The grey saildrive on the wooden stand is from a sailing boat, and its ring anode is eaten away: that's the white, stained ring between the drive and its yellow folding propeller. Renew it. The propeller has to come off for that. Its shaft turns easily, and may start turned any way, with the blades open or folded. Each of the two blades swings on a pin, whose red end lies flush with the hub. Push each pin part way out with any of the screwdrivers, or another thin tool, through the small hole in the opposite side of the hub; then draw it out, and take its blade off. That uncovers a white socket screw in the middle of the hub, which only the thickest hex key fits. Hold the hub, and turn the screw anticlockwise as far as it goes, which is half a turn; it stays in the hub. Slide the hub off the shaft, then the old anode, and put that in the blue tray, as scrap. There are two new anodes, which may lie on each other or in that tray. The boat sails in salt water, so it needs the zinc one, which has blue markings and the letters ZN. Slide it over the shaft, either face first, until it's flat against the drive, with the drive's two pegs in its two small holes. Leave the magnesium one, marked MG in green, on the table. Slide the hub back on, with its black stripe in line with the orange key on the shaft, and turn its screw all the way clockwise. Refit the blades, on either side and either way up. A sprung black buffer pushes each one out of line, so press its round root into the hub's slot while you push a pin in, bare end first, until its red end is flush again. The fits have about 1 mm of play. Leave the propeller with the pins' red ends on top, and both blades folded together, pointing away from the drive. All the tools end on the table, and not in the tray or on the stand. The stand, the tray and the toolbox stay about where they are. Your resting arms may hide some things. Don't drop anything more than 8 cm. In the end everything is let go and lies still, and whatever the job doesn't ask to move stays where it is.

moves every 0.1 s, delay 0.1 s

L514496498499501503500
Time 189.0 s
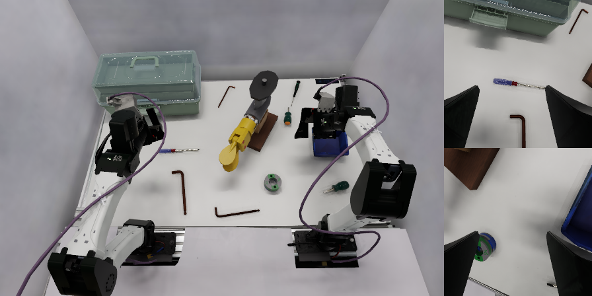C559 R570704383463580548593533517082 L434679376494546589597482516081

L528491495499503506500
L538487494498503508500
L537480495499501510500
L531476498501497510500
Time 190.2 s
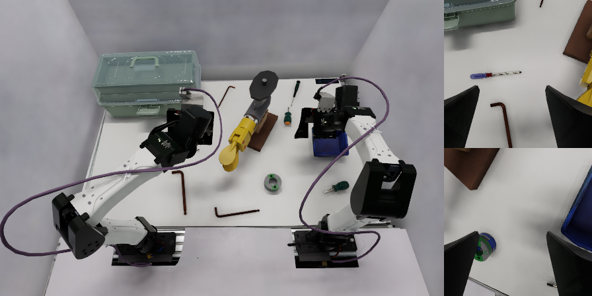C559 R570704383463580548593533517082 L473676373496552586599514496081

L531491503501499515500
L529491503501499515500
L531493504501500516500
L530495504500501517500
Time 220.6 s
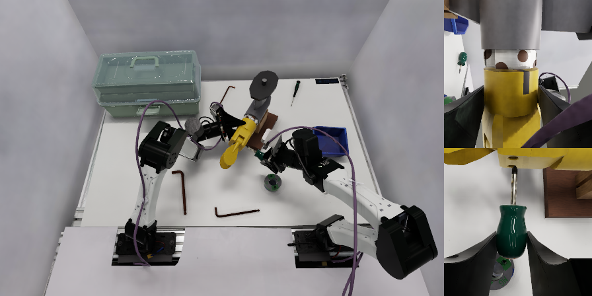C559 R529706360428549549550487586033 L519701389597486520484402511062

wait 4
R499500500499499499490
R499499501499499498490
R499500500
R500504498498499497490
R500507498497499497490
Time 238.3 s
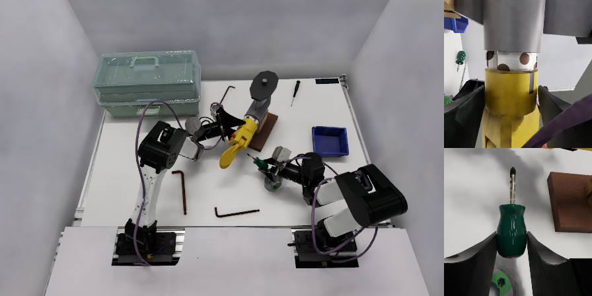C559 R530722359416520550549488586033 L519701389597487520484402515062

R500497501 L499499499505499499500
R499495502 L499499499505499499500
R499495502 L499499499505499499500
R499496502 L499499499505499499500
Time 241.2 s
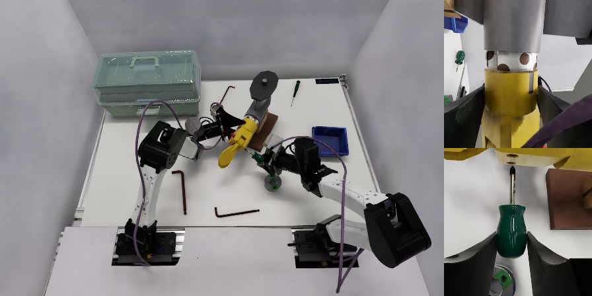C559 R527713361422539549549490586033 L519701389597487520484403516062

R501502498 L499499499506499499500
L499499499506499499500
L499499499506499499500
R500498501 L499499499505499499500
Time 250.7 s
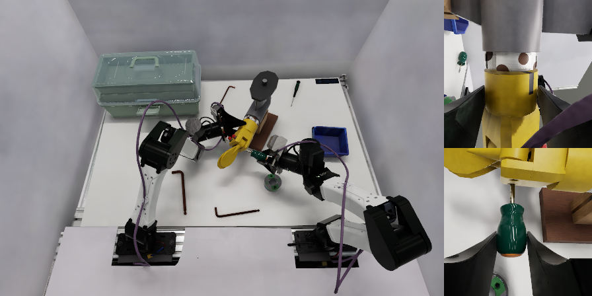C559 R527709362418527550547483586033 L519701389597486520484402512062

R513538487484505492490 L498498500
R512535487485505493490 L498498500
R512533488486504493490 L499498499
R508526488489502495490 L499498499
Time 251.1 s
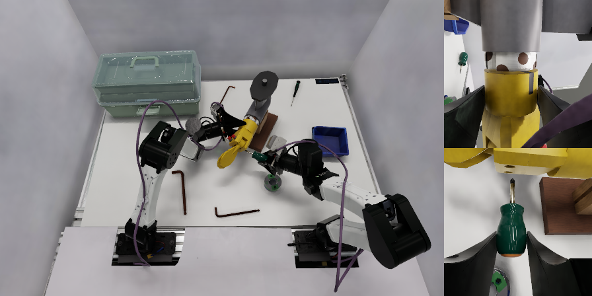C559 R529713361421533552550486585033 L519701389597486520484402511062

R504514490493500498490 L500498499
R500505493497499500490 L499497499
R499500496 L500497499
R498497499 L499498499
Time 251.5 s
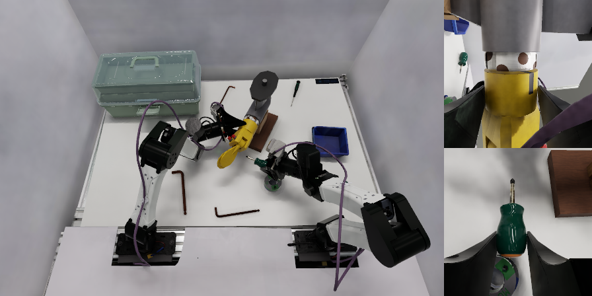C559 R531719359424541550552491585033 L519701389597486520484402511062

R498495500 L499498499
R497495500 L499498499
R497495500 L500498499
R497495500 L500498499
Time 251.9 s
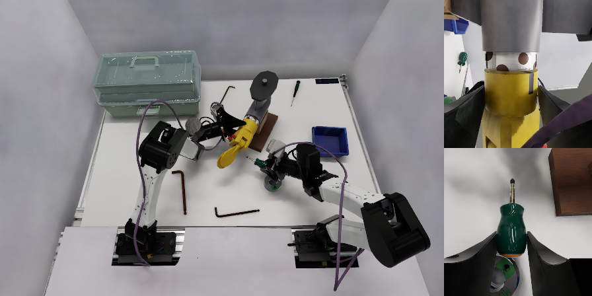C559 R531719359424541550552492585033 L519701389597486520484402511062

R498495500 L500498499
R498496500 L499498499
R498496501 L499498499
R499497501 L499498499
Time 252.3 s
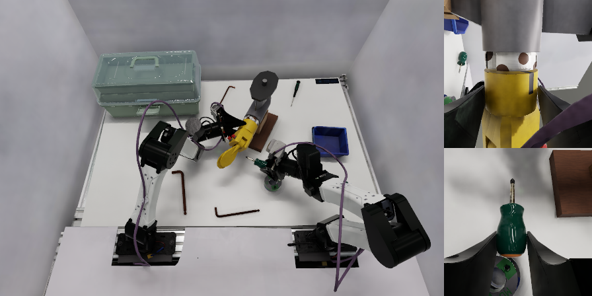C559 R530718358423540550551492586033 L519701389597486520484402512062

R499498501 L500498499
L500498499
L500498499
L500498499
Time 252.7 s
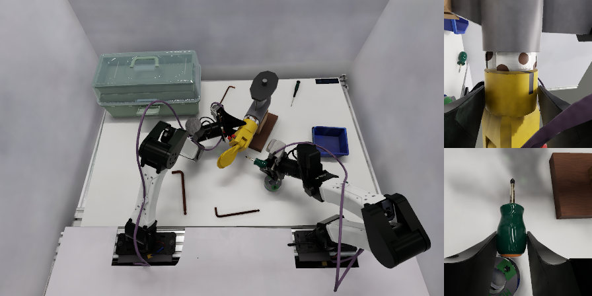C559 R530718358423540550551491586033 L519701389597486520484402512062

L500498499
L500498499
R490502491499507500490 L498500497501500501500
R479504481499514500490 L496502495500501502500
R482504483499514500490 L497502495
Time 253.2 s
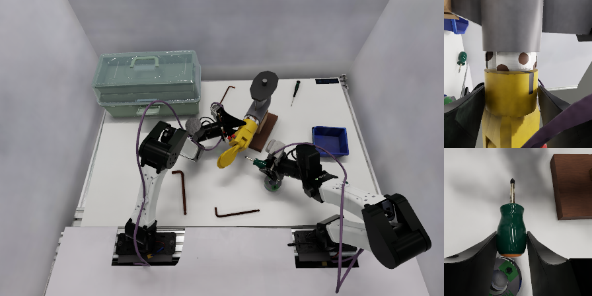C559 R526719354422540549550492586033 L519701389597486520483402512062

R485503488499522500490 L497503494502501509500
R489503496499530500490 L497503494505502516500
R492503498500526500490 L497504494504503516500
R490504495500528500490 L499501498505503519500
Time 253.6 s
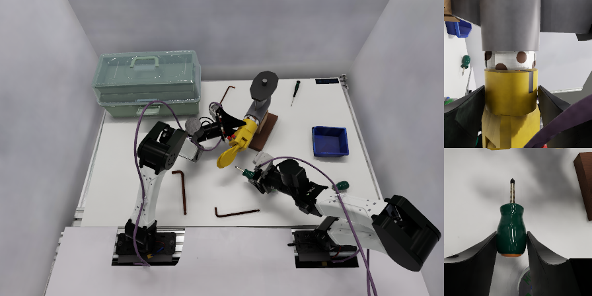C559 R515719344426541554556494582033 L519701389597490523489401506062

R494506499500534500490 L500496501507503521500
R489513494500533499490 L502496501509502525500
R487511495501531501490 L504497500509501528500
R493508510504529503490 L504497498510502529500
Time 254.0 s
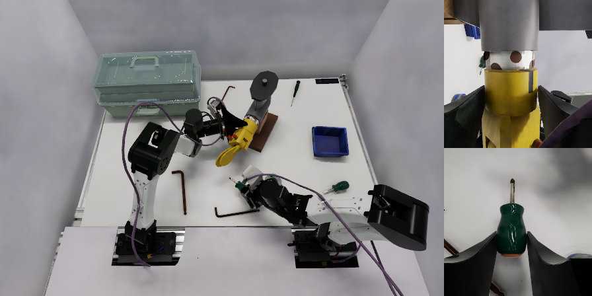C559 R511727336440547564570493571033 L519701389597505522506400497062

R496508516506524505490 L504497497510502529500
R499508517506518505490 L504497496510501529500
R499507514506513505490 L505497494510501530500
R499505512505509505490 L504497494510500530500
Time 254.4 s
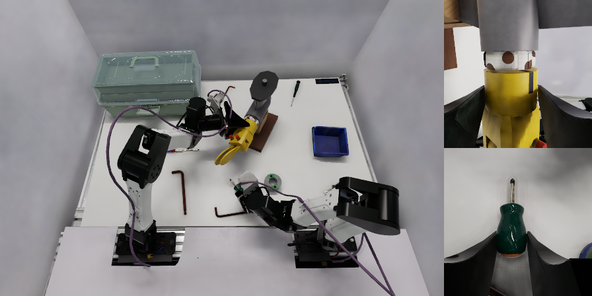C559 R510733339450546574580492559033 L519701389595523522527405485062

R501506510505507504490 L503497494510500531500
R504505508504506502490 L503497493511499531500
R505502507504506500490 L502497493511499531500
R507501506503505499490 L501499493512499531500
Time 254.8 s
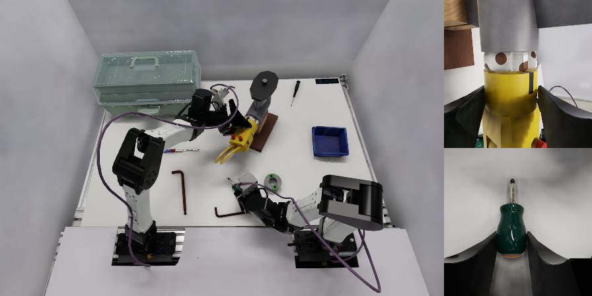C559 R508734339449542575582496558033 L519701389588541525547415476062

R508501506503505498490 L501500493512499532500
R508502506502505497520 L499501497508498524500
R508503506502505497520 L498501501505498516500
R507503505502505497519 L498501500503499511500
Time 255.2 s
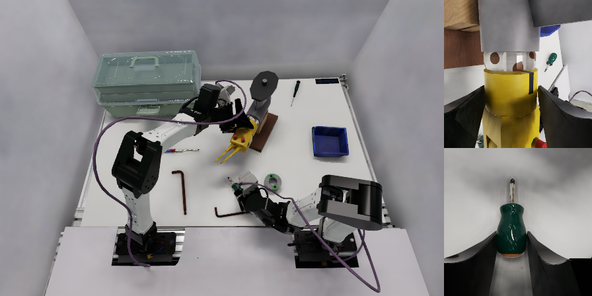C559 R509733340450541576582496556050 L519701389579554530561427470062

R506503503501504497500 L499500500502499509500
R505494499501502498500 L499501499501499509500
R505487495 L499500499501499509500
R505482492 L499500499501499509500
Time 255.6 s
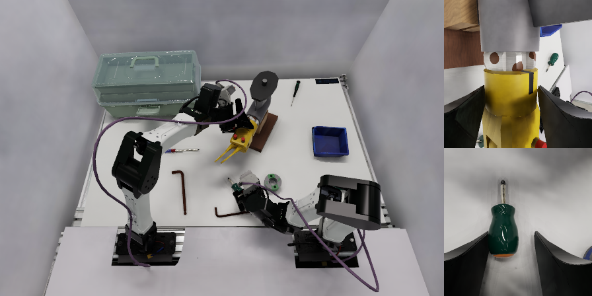C559 R511733341453540579584493554052 L519701389579554530561427470062

R504484494 L499500499501499509500
R505489494 L499501499501499508500
R505494494498500496500 L499501499501499508500
R504493494498500497500 L499501499501499508500
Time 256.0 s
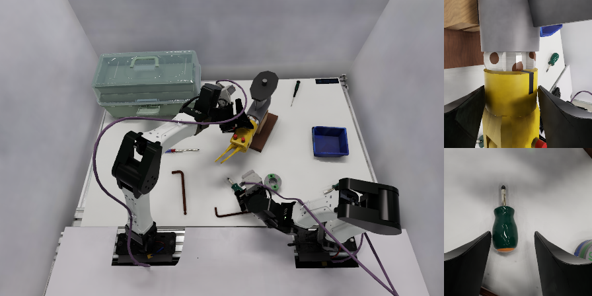C559 R512728339453539579584493553052 L519701389579554530561427470062

R501489495 L499500499501499508500
R499488496 L499500499501499508500
R498487496 L499500499501499508500
R498486496 L499500499501499508500
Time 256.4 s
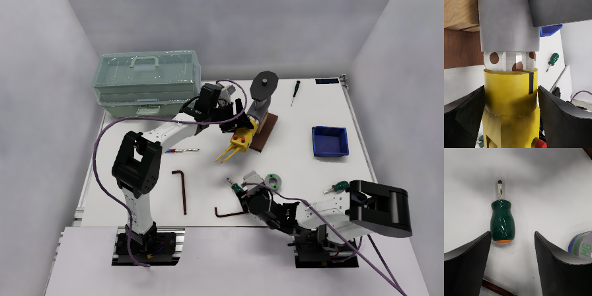C559 R513727338454541579585492553052 L519701389579554530561427470062

R497488497 L499500499501499508500
R496490498 L499501499501499508500
R496493499 L499501499501499508500
R495493500 L499500499501499508500
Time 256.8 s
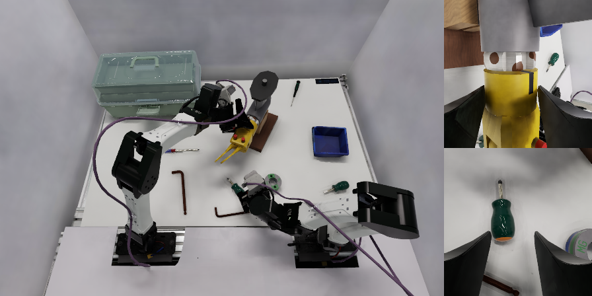C559 R514726337454541579585492553052 L519701389579554530561427470062

R494492500 L499500499501499508500
R494492500 L499501499501499508500
R495492500 L499500499501499508500
R497495499 L499501499501499508500
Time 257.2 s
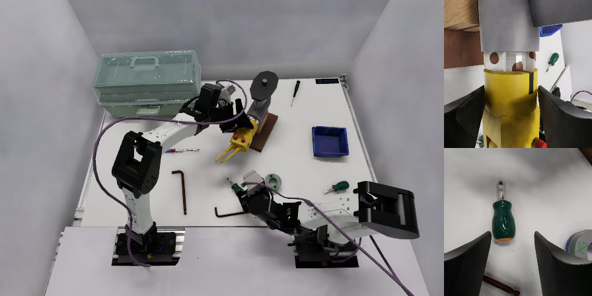C559 R513724337454541579585493553052 L519701389579554530561427470062

R499498499 L499501499501499508500
L499500499501499508500
L499500499501499508500
L499500499501499508500
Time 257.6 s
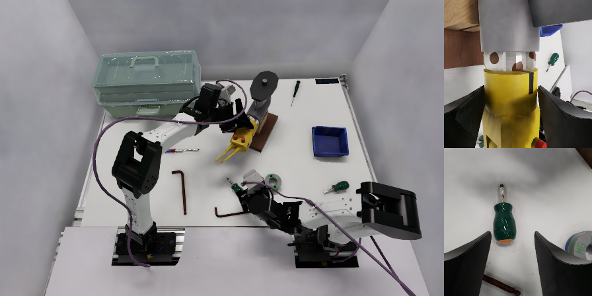C559 R513724337454541579585492553052 L519701389579554530561427470062

R498500499 L499500499501499508500
R498500499 L499501499501499508500
R498500499 L499500499501499508500
L499500499501499508500
L499500499501499508500
L499500499501499508500
L499500499501499508500
L499500499501499508500
L499500499501499508500
R502486503499495499478 L499500499501499508520
R505472507498490498478 L499501499501499508520
R508460509498486497484 L498502498500499509516
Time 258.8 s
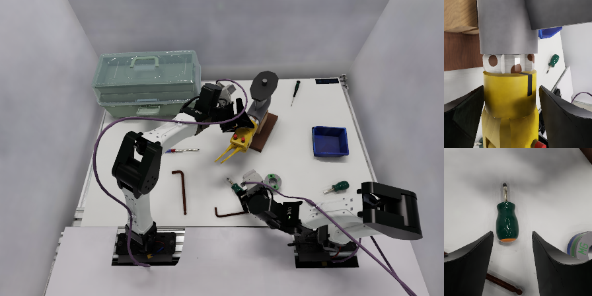C559 R512721337451541576583495556031 L521699390579552533561428467081

R510453515498481494500 L481500499496499510500
R510459515496475488500 L470490502495499508500
R508470516495472485500 L464486499493501506500
R504477513494470484500 L460485495492502504500
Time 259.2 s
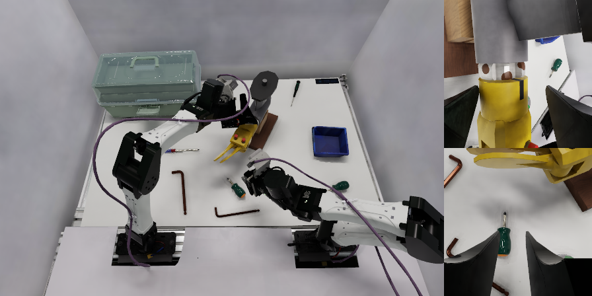C559 R514702345442538572577498564030 L519696393577553536564432464082

R500489504494471485500 L461497483488504505500
R496491504494471487500 L461510468483508505500
R494490508494471488500 L462517459480512503500
R495489510494475490500 L464521457479512503500
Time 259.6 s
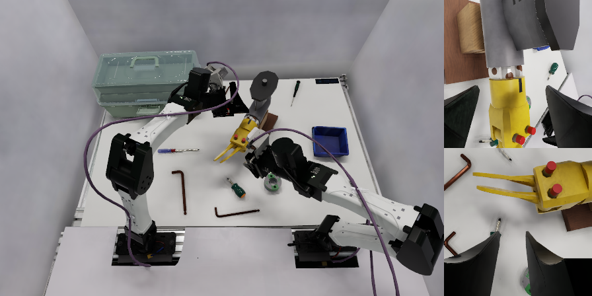C559 R513691352431547555560495580030 L511687397579549536561432460082

R492485513495475492500 L462525451477514501500
R491486513495474492500 L461532443474517500500
R492489513495476493500 L464535440473517499500
R490490516494476493500 L463535438472517498500
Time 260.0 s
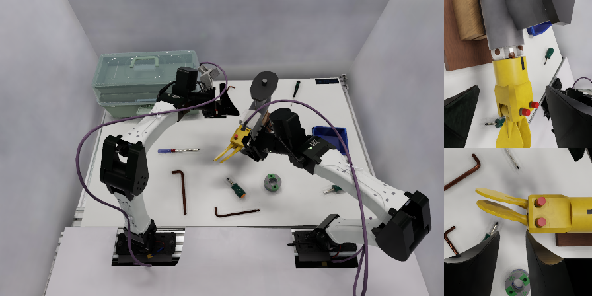C559 R510682361424552540543494590030 L503688392584548525554428456082

R489493516494476493500 L463532436472518497500
R489494516494477494500 L465526437473518497500
R490503516494479495500 L463523434472519495500
R492511512493481495500 L463523431471519494500
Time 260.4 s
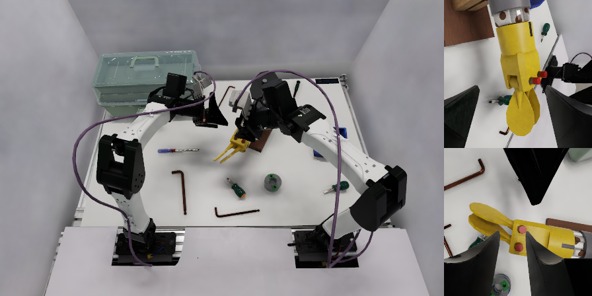C559 R504676370421556525526495596030 L494692384588546510545424454082

R495513507494484496500 L469522436470517494500
R499522501494488497500 L477523439469515494500
R503527496495491498500 L486521443469513495500
R504527496496493499500 L490514448471510495500
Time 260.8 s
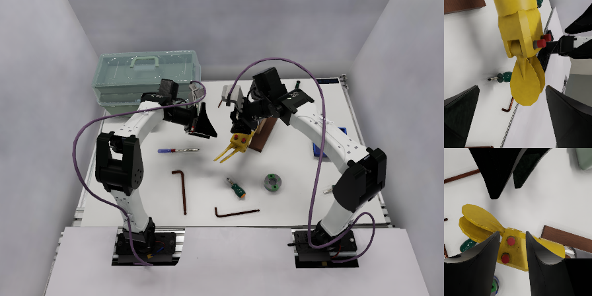C559 R502679373421559515517497599030 L488696376590544496537420453082

R504525496496494499500 L496507454474507495500
R504523497496496499500 L501504460475504496500
R504519498497497499500 L504504463475502497500
R504516498497497500500 L505506464475502498500
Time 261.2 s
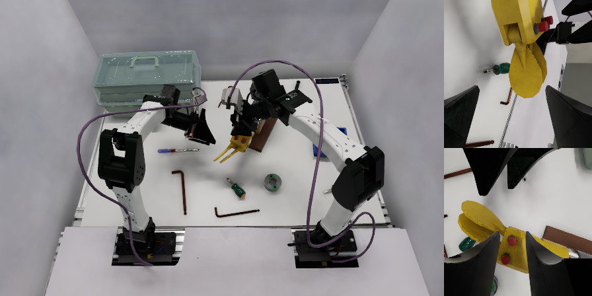C559 R502682373421560512514498599030 L488698372590541489532418452082

R504515498497497500500 L505507464474501498500
R504514498497497500500 L504506465474501498500
R503513499497498500500 L503506466474500499500
R501508499 L501504467475500499500
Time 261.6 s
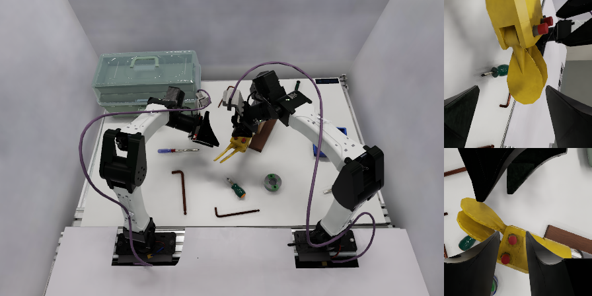C559 R503684372421560510512499599030 L492700370591540487530418452082

R500504499 L499503467475500499500
L496502468475500500500
L495501468475500500500
L494501468475500500500
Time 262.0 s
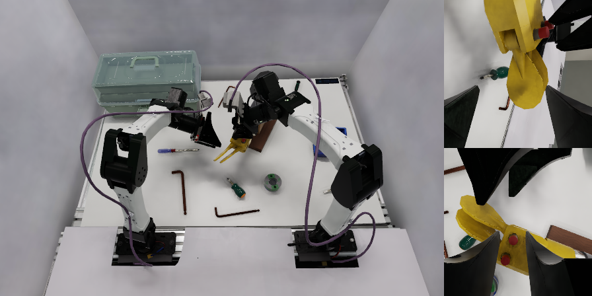C559 R503685372420560509511500599030 L493701370591540487529417452082

L494501468475500500500
L494501469476500500500
L494500474479500501500
L495499479483499502500
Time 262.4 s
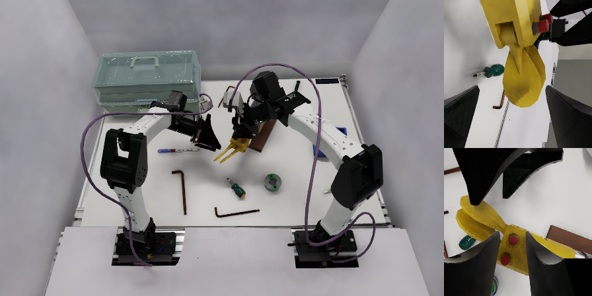C559 R503685372420560509511500599030 L493701366592536483527413459082

L496498483486499503500
L496499486489500503500
L497498489491500503500
L497498492494500502500
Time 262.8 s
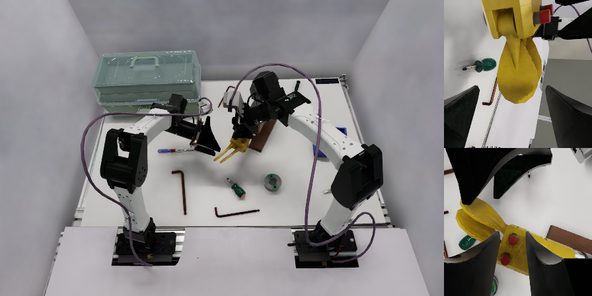C559 R503685372420560509511500599030 L492701364591535480528410467082

L498498495497500501500
L499499498
hold
hold
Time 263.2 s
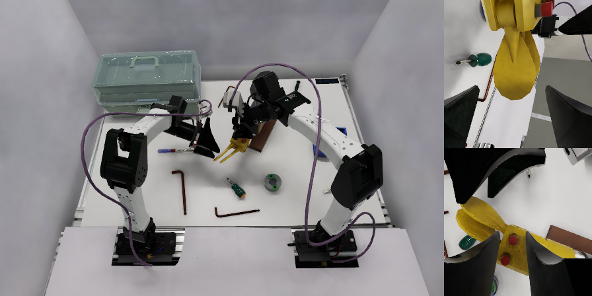C559 R503685372420560509511500599030 L492701362591536478529409472082

hold
hold
R502505500502501502500 L500502501502500502500
R503509500504501505500 L500505501502500504500
R504512499505501507500 L506506500503500506500
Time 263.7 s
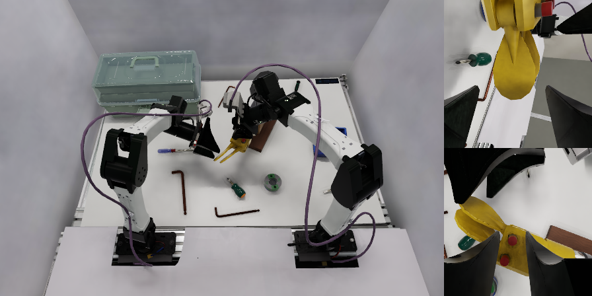C559 R504689372421560509512501599030 L492701362591536478529409472082

R503502500507501510500 L510507500504499508500
R502496500506502509500 L510507500504499508500
R501495500503502506500 L511507501505498508500
R501495500501502503500 L508508503504497508500
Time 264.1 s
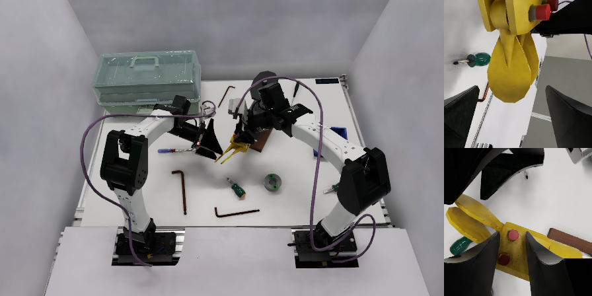C559 R504691372416553512512496599030 L495701360589539478532410470082

R501496500 L508510504504497509500
R501496500 L509509504504497508500
R501496499 L506509504504498507500
R501496499 L504505504503498504500
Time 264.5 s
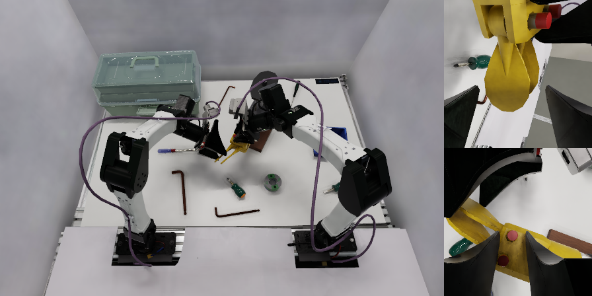C559 R504691372416552512512497599030 L497702360588543479536412469082

R501496499 L501501503502499502500
R501496499 L501501503
R501497500 L501501503
R500498500 L501501503
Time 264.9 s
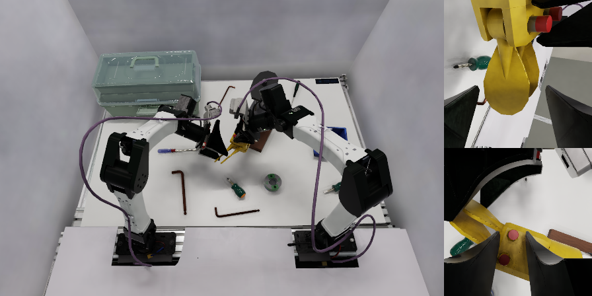C559 R504691372415552513513497599030 L497702360587544479536412469082

L500501503
L500501503
L501501503
R500500500500500500470 L501501503502499501460
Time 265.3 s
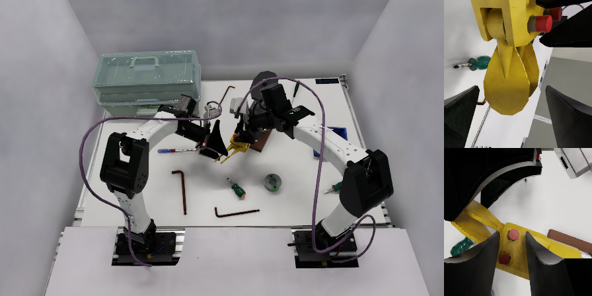C559 R505690372415551513513496599030 L497702360587544479537412469082

R500500500500500500470 L500501503502499501460
R500501501501500499482 L500501503502499501460
R501502500500500499490 L500501502502500500460
R501502500500500499490 L500501502501500500460
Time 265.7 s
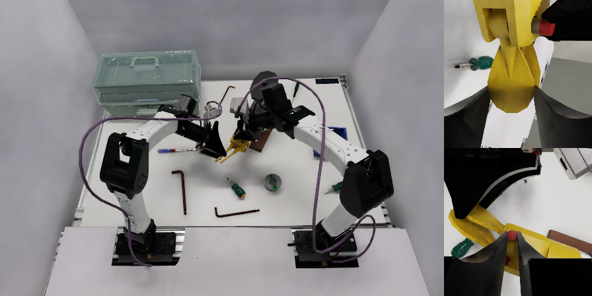C559 R504689372415551513513497599011 L497702360587545480538413469051

R501502500500500499490 L500501502501500500460
R501502500
R501502500
R500502500
R501502500
R501502500
R500502500
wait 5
R498496499
R496491499501499500490
R496483499
R497475499
R497472501500499500490
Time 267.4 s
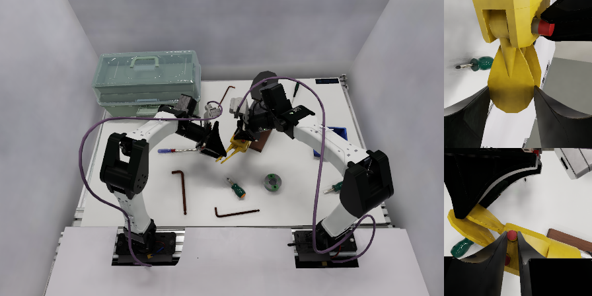C559 R505689372416553514514496599011 L498702360587545480537413468051

R495469501499499501490
R493464501499498503490
R493459501501498504490
R508462496502499503490
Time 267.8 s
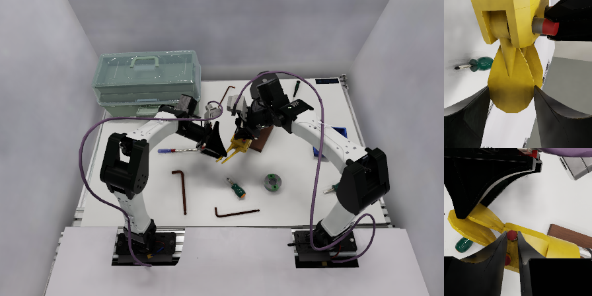C559 R505686372419557512514499599012 L498702360587545479537413468051

R522473491501500501490
R536484486500501498490
R537486486
R545491483497503495490
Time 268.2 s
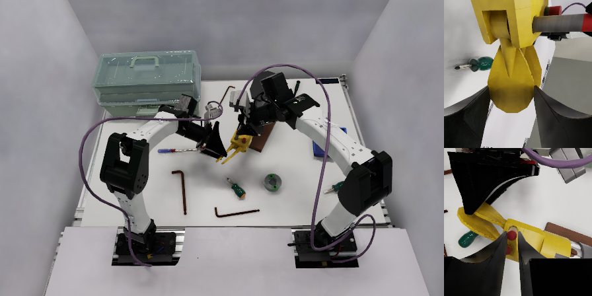C559 R510680371419557514514496599012 L498702360587545479537413468051

R546501480495503492490
R544509477493502490490
R545512476492502489490 L498500500
R545510478493502489490 L495500500499499499490
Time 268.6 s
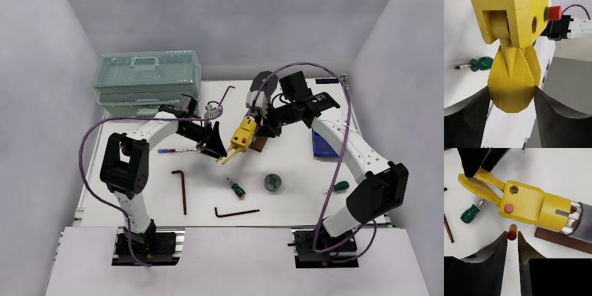C559 R524682367427566516519498598011 L498702360587545479537413468051

R545509478494502489490 L493499500
R544512479494502487490 L488500493
R544514479493503486490 L483500486
R542514480493503486490 L479500480498499499490
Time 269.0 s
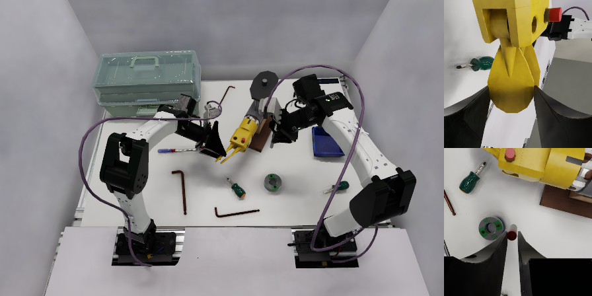C559 R538686363438577515523500597011 L497702360587545480537413468051

R543516481492504486490 L475503478499499502490
R543517482492504485490 L475505476499500504490
R539516483493504486490 L478507475500502505490
R538518484493504485490 L481508480502502506490
